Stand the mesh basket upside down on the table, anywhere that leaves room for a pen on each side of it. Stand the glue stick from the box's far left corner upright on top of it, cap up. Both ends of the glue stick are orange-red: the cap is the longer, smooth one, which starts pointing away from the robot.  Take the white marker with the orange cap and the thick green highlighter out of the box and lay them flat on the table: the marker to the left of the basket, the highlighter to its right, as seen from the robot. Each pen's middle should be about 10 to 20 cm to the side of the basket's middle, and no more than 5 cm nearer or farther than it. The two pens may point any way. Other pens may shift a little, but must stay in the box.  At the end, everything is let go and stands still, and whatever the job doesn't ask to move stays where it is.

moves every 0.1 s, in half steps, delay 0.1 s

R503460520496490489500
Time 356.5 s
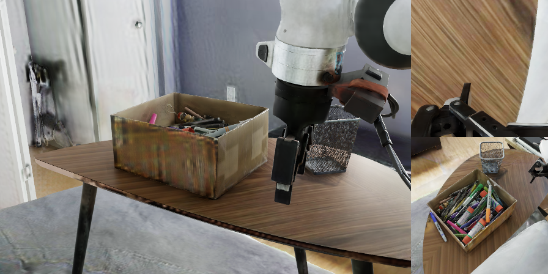C521 R533586411495599510461507408087e643472379

R508420539491480476500
R510384560488470466500
R503362575483466462500
R501376594483464460500
R502396610483464460500
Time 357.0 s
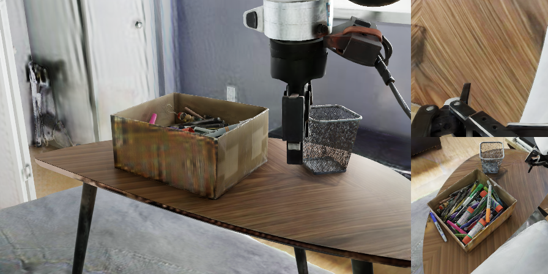C521 R537571417510599505475507403087e641473381

R499432617485466461500
R497458616487470465500
R498472612487474468500
R496482582491480476500
R496482582491482478500
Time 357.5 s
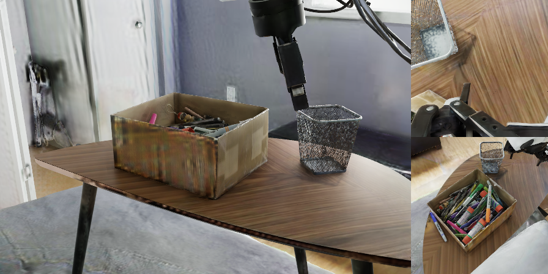C521 R540560436530596501494503400087e629475390

R500480586491480478500
R505478599493480477500
R503480582493484482500
R502482587492484481500
R504482591491482478500
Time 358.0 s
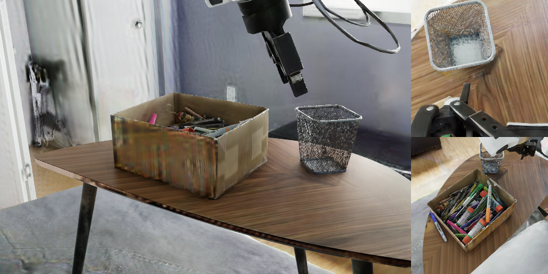C521 R541559450541591500504498400087e620479398

R506480598493480477500
R502482584493484482500
R500484576494486485500
R499484567494488485500
R500482560495490486500
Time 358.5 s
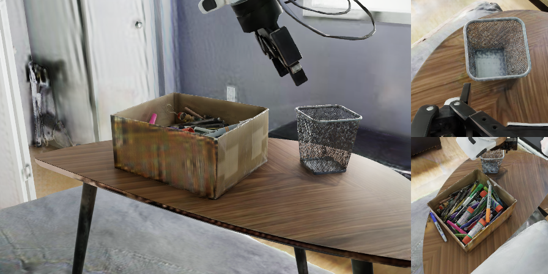C521 R544558463550586501514494401087e612485405

R499482554496490489500
R499484547496492489500
R500484540496492492500
R499484537496494492500
R501484536498494493500
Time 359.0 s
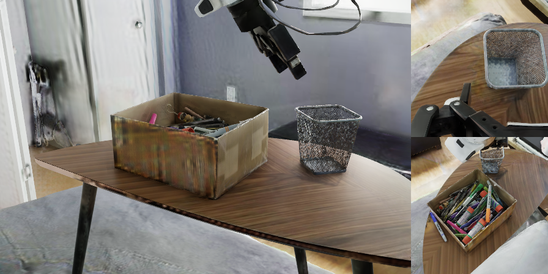C521 R544558470555583502518490402087e607489409

R502484534498496493500
R502486534498496493500
R501486528498496496500
R499486522
R500486517
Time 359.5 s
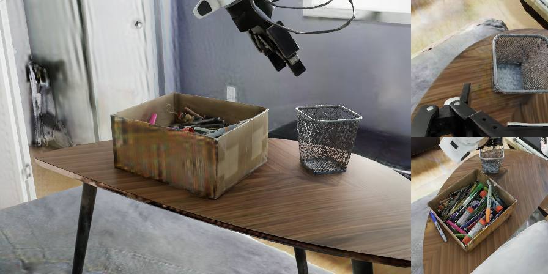C521 R545558474557582502520489403087e605491411

R500486513
R500486513
R502486511
R502488511
R500494507
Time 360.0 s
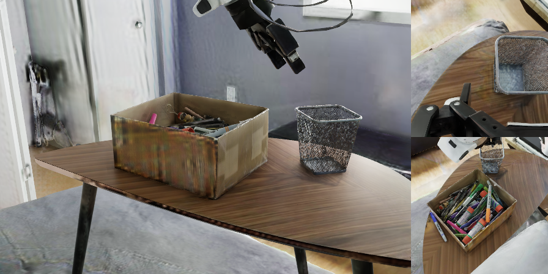C521 R545557475558582503521488403087e604492412

R499498504
hold
hold
hold
hold
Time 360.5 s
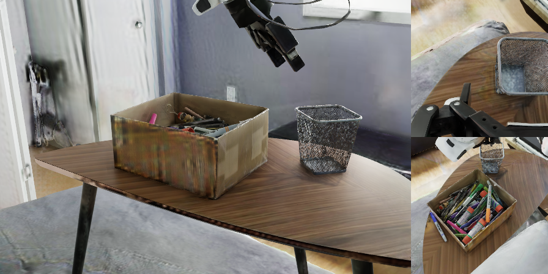C521 R544556476558581502521488403087e604493412

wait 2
R519524502501498498468
R534548505501498498468
R538554506500498500470
R547568508502496501460
R552566504502496504468
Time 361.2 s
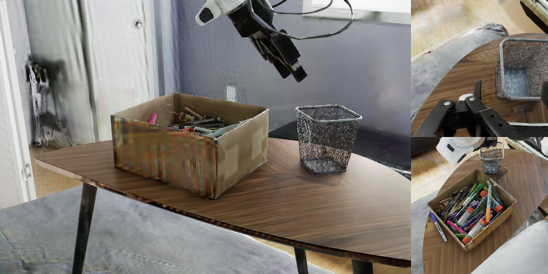C521 R547561477560580502521487403062e604492413

R553560500502496504478
R544540495504496505487
R540532493504498505500
R538528493504498505500
R536528492504498505500
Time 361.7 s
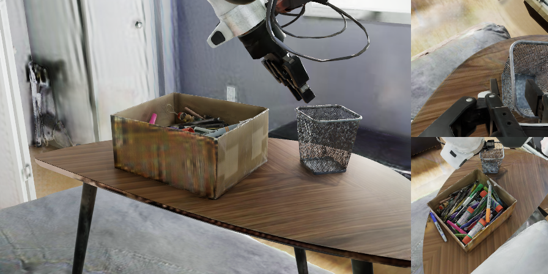C521 R552570478560580502522486403034e607490413

R535528494504498505500
R531526496505500506500
R529524495505500506500
R526520495505500506500
R526520495505500506500
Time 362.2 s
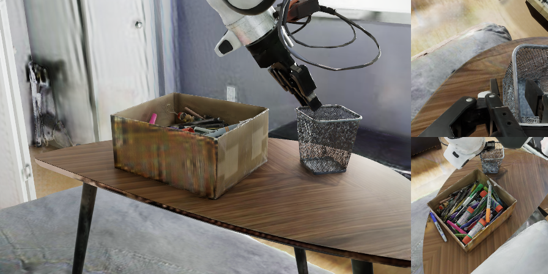C521 R556574478560580502522486404034e609489412

R525518494506500505500
R522514494505500504500
R518510493505500504500
R514508495505502506500
R511506496505502506500
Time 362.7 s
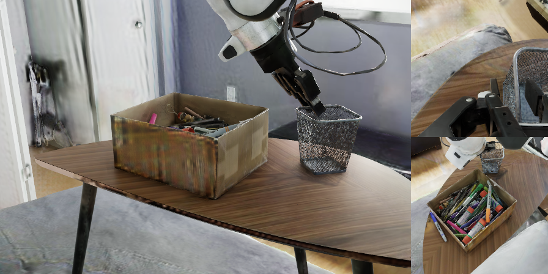C521 R558576478561580502523485404034e610488411

R511506496505502506500
R513504492504502505500
R513508490
R511510488
R507510490
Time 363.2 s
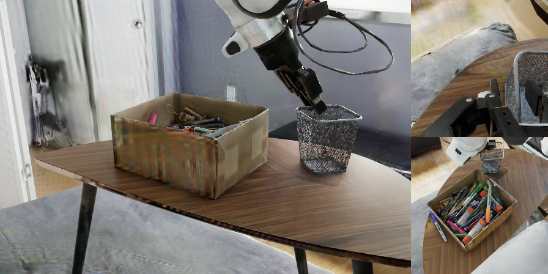C521 R559576479558581504523489403034e612486410

R502510494
R497506498
R496502499
R494500501
R494500501
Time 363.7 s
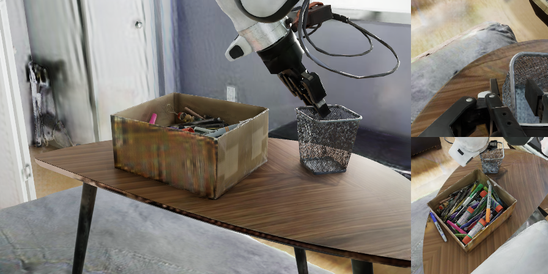C521 R560577477558581504523489403034e613485409

R494500501
R494500501
R494500501
R494500501
R495500504
R495500504
R496500502
hold
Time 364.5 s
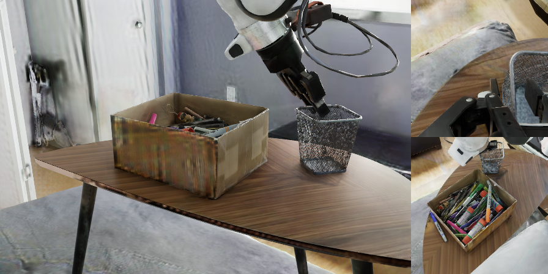C521 R559577477558582504522489403034e613485409

hold
hold
hold
hold
hold
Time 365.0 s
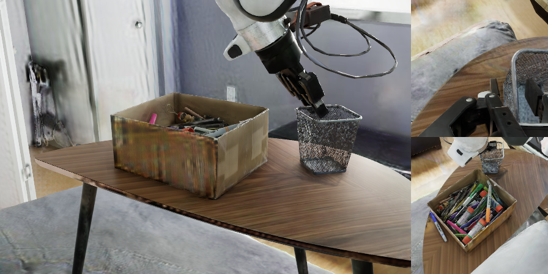C521 R559577478558582504522488403034e613486410

R503496500
R504496498
R504496498500500497465
R504498498500500497465
R504498498500500497467
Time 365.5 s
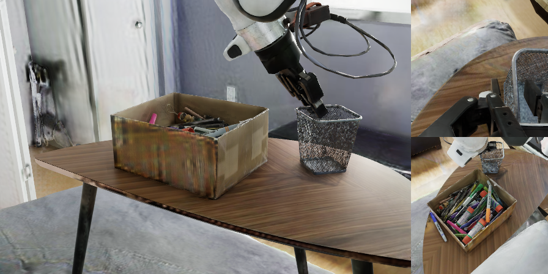C521 R559577478558581503522488403027e613486410

R501498498500498500477
R500500500500498500486
R500500500500498500494
R500500500500498500495
R500500500500498500495
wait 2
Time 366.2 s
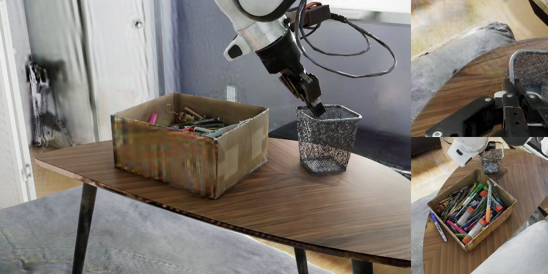C521 R559577478558581503522488403005e613486410

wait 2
R504482495499494512495
R507464488495490524495
R510460480491486538495
R519460472489486547495
R527472468487484550495
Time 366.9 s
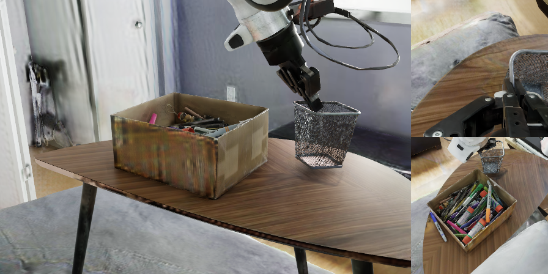C521 R557575477553585503527487405005e615484408

R532486464486484552495
R532500461486484552495
R529510462484484551495
R526514462484484551495
R523516463483484552495
